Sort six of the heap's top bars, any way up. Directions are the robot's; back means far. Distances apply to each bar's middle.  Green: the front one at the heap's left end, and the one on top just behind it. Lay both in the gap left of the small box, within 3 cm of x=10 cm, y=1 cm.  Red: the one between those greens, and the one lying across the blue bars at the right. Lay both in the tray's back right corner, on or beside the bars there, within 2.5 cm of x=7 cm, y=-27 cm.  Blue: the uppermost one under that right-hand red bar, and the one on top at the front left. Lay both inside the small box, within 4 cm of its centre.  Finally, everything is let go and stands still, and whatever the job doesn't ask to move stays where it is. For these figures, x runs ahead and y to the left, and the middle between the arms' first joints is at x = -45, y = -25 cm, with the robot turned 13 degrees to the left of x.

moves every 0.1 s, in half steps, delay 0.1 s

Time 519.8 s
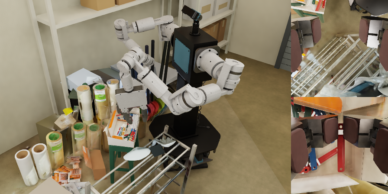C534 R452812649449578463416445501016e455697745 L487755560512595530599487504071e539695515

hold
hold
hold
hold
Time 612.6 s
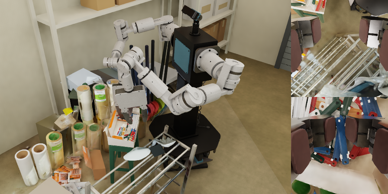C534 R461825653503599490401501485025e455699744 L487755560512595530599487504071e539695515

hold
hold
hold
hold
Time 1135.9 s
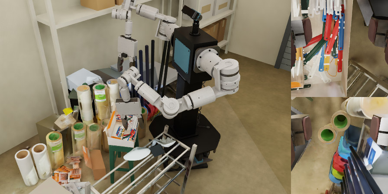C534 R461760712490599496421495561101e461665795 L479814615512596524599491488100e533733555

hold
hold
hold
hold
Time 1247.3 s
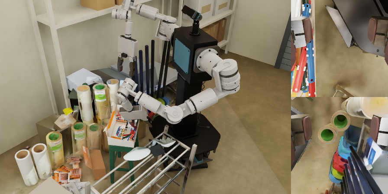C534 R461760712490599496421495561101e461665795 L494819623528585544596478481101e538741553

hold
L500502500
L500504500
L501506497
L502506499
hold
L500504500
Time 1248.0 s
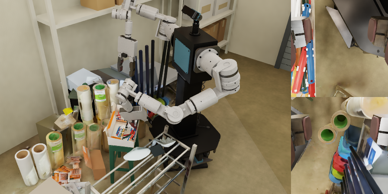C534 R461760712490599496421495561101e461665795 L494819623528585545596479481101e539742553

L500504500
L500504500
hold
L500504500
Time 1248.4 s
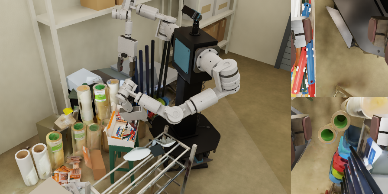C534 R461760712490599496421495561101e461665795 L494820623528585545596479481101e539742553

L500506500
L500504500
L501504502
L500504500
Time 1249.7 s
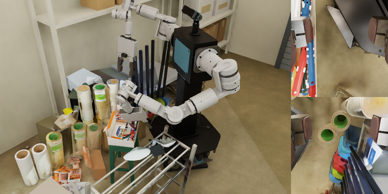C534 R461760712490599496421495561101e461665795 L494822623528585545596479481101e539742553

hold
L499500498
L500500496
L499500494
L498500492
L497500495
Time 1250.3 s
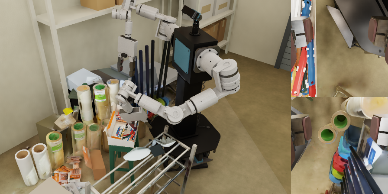C534 R461760712490599496421495561101e461665795 L494821623528585545596479481101e539742553

L498500496
L501502497
L501504497
L498504496
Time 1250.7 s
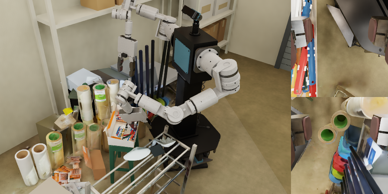C534 R461760712490599496421495561101e461665795 L494822622528585545596479481101e539742552

L498502496
L500502496
L500502496
L499500494
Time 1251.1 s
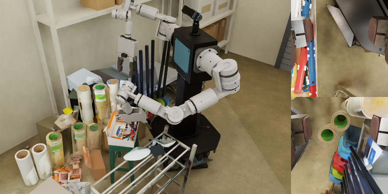C534 R461760712490599496421495561101e461665795 L494822621528585545596479480101e539742552

L500500496
L499500494
L497500495
L499500498
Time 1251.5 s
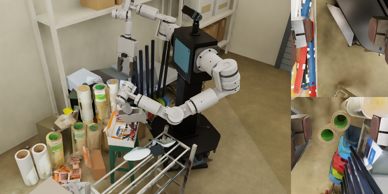C534 R461760712490599496421495561101e461665795 L494822620528585545596479481101e539742551

hold
L500502500
L500504500
L501504502
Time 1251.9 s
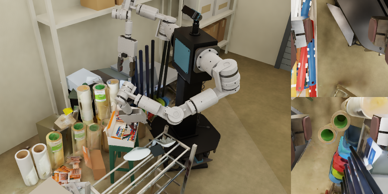C534 R461760712490599496421495561101e461665795 L493822620528585545596479481101e539742551

L500500500
L500500500
hold
hold
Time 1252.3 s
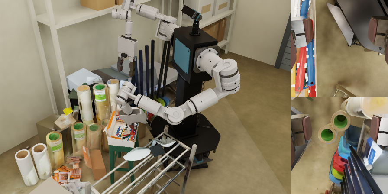C534 R461760712490599496421495561101e461665795 L494822620528585545596479481101e539742551

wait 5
L500498500
L499496498
L499496498
hold
L498498496
L500498496
L500498496
L498500496
L498500496
L498500496
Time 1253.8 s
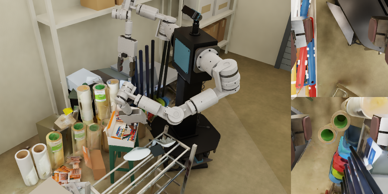C534 R461760712490599496421495561101e461665795 L493822619528585545596479481101e539742551

L500500496
hold
L498500496
L498500496
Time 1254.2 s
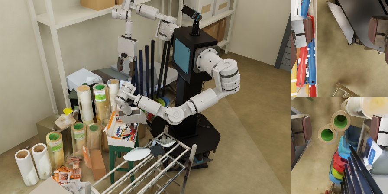C534 R461760712490599496421495561101e461665795 L493822618528585545596479481101e539741550

L499500494
L499500494
L500500496
L498500496
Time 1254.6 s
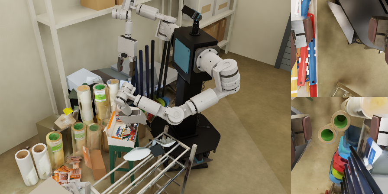C534 R461760712490599496421495561101e461665795 L493822617528585545596479481101e539741550

L497500495
L497498495
L500498496
L500500496
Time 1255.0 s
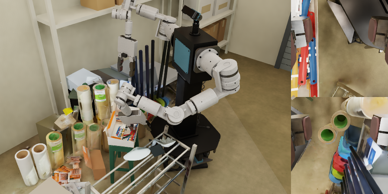C534 R461760712490599496421495561101e461665795 L493822616528585545596479481101e539741550

L498500496
L498500496
hold
hold
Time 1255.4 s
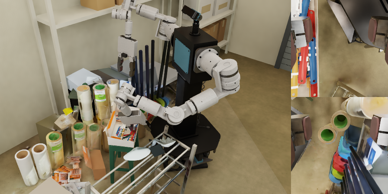C534 R461760712490599496421495561101e461665795 L492822616528585545596479481101e539741550

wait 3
L500500500496500500500
L502500504492500502500
L503500505490500502500
L503500505490500502500
L501500506489500501500
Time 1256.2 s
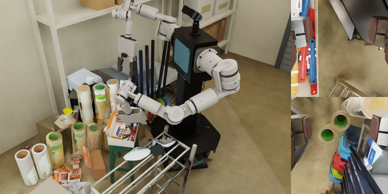C534 R461760712490599496421495561101e461665795 L492822616526587541596479483101e539741550

L503500505489500501500
L502500504494500501500
L500500504494500501500
L500500504490498502500
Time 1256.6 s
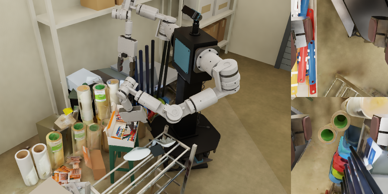C534 R461760712490599496421495561101e461665795 L493822616526590536596478484101e538740553

L501500506490500502500
L500500504490500502500
L500500504487500501500
L501500506489500501500
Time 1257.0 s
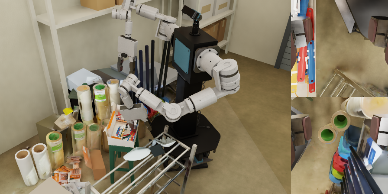C534 R461760712490599496421495561101e461665795 L493822617525592529597478486101e537740555

L500498504
hold
hold
hold
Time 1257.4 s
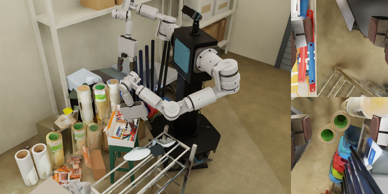C534 R461760712490599496421495561101e461665795 L493822618525593526597478487101e536739558

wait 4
L501502497
L503502496
L503500496
L503500496
L502502495
L502502495
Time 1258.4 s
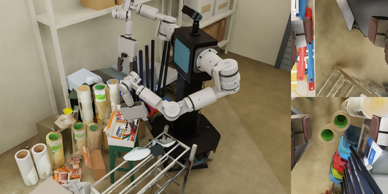C534 R461760712490599496421495561101e461665795 L494822617525593526597478487101e536740557

hold
L499502498
L500500500
L500500500
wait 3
L498502501
hold
hold
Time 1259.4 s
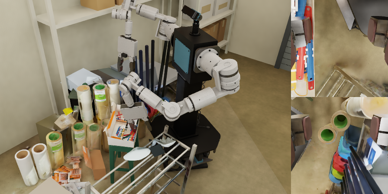C534 R461760712490599496421495561101e461665795 L494823617525593526597478487101e536740557

hold
hold
L499502498
L499502494
L498500492
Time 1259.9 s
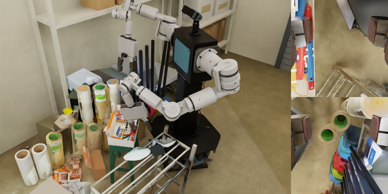C534 R461760712490599496421495561101e461665795 L494823617525593526597478486101e536740557

L498500492
L499500494
L499500494
L499500494
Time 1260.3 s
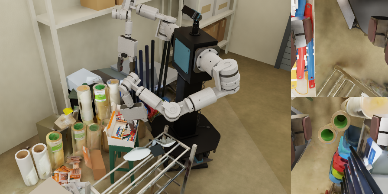C534 R461760712490599496421495561101e461665795 L493823616525593526597478486101e537740556

L499500494
L499500494
L498500496
L498500496
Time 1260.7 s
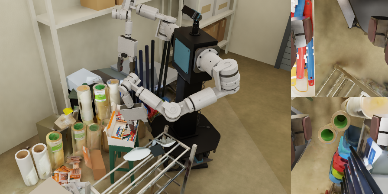C534 R461760712490599496421495561101e461665795 L493823614525593526597478487101e537740555

L500500496
L500500496
L500500496
L499500494
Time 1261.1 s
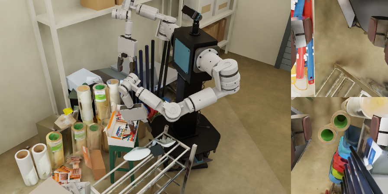C534 R461760712490599496421495561101e461665795 L493823613525593526597478487101e537740555

L499500494
L498500496
L498500496
L499500494
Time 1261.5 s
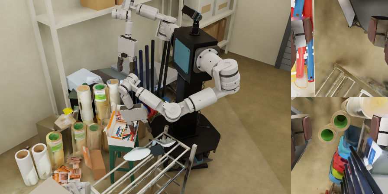C534 R461760712490599496421495561101e461665795 L493823613525593526597478487101e537740554

hold
hold
hold
hold
L501502502
L500500500
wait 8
L499498498498500501500
L497496499
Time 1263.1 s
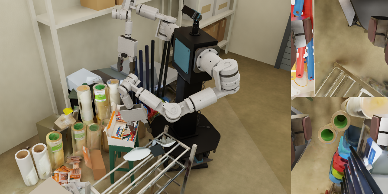C534 R461760712490599496421495561101e461665795 L493823612525593526597478487101e537739554

L497496499496500500500
L498496496
L496496497
L496496497498500501500
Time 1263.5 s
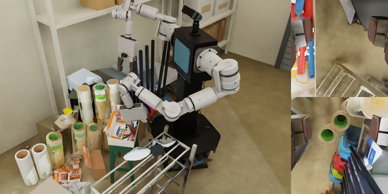C534 R461760712490599496421495561101e461665795 L492822611525594524597478487101e536738555

L498496496
L498496496496500502500
L498496496
L499496498496500500500
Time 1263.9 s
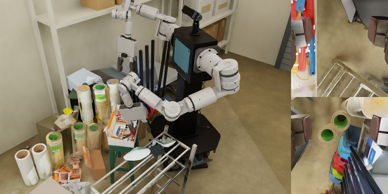C534 R461760712490599496421495561101e461665795 L492821610524594522597478488101e536738555

L499496498
L496496497
L496496497498502501500
L496496497496502502500
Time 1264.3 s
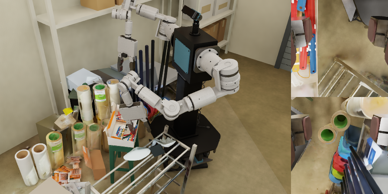C534 R461760712490599496421495561101e461665795 L492820610524595521597478488101e535737556

L498496496
L498496496496500502500
L498496496
L499496498497500499500
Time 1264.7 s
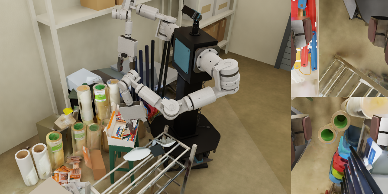C534 R461760712490599496421495561101e461665795 L491820609523595518597479488101e534736556

L499496498
L496496497496500502500
L498498496
L498500496
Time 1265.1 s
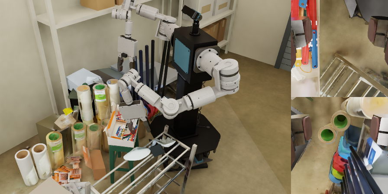C534 R461760712490599496421495561101e461665795 L491819609523596517597478489101e534736557

L498500496497500499500
L498500496496500500500e498500514
L498498496
L498498496496500502500
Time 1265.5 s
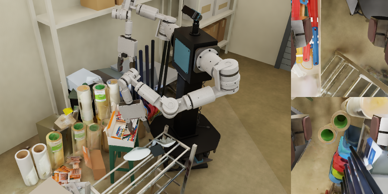C534 R461760712490599496421495561101e461665795 L490819608523596514597479489101e533735558

L499500494
L500500496496500500500
L498500496
L498498496496500502500
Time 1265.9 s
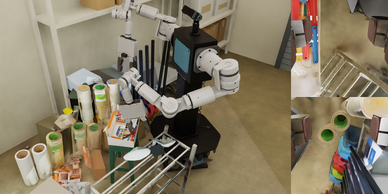C534 R461760712490599496421495561101e461665795 L490819607523597512597479489101e533735559

L497498495
L497500495496502500500
L499500494
L498498496496500502500
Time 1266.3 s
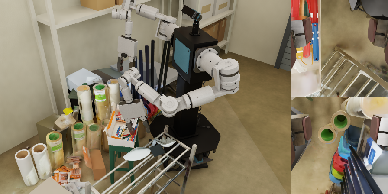C534 R461760712490599496421495561101e461665795 L490819606522597510597479490101e533735560

L498500496
L499500494496500500500
L499500494
L498498496
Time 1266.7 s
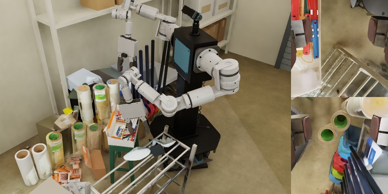C534 R461760712490599496421495561101e461665795 L490819605522597507597479490101e532734561

L497500495496500502500
L497500495e501504515
L498498496496500500500e501502515
L500500500
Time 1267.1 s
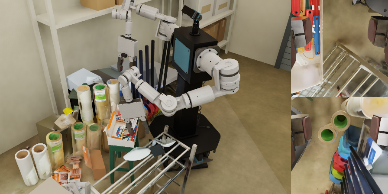C534 R461760712490599496421495561101e461665795 L489819604521598505597479491101e532734562

L498500496496500502500
L499500494
L499500494497500499500
L499500494
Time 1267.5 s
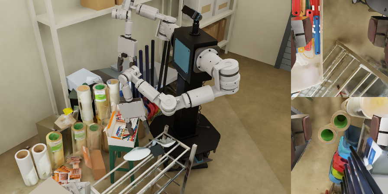C534 R461760712490599496421495561101e461665795 L489819603521598503597479491101e532734563

L499498494498500501500
L498500496496502502500
L500500496
L499500494
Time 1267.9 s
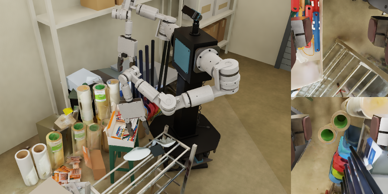C534 R461760712490599496421495561101e461665795 L489819602521598501597479491101e532734563

L499500494
L500500496498500501500
L498500496496500500500e501504513
L498500496e500504513
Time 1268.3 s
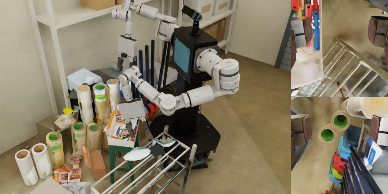C534 R461760712490599496421495561101e461665795 L489819601521598500597479491101e532734563

L499500498
L500500496
L499500494498500501500
L499500494
